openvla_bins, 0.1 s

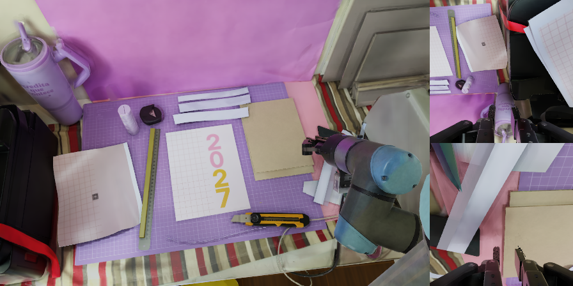R 257 -5 824, -15 -17 97, -99 10 -14, 22. L -376 -14 393, -3 -1 100, -100 5 -3, 22. Camera 779, 0 -45 -89

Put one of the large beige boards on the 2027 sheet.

128 128 128 128 128 128 64 130 124 131 128 128 128 65
